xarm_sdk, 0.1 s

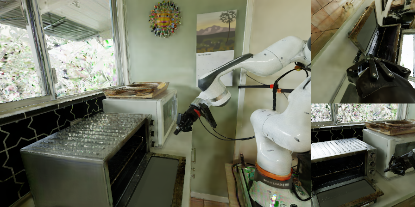R 401 -1 167, 49 67 -56, 35 43 83, 0. Camera 239 661 476, 37 -90 -22, -93 -37 -4
arm.set_servo_cartesian([401.2, -0.7, 167.5, 124.0, -1.3, 142.8])
arm.set_gripper_position(0)

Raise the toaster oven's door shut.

arm.set_servo_cartesian([389.0, -4.1, 130.6, 123.0, -0.5, 152.9])
arm.set_gripper_position(4)
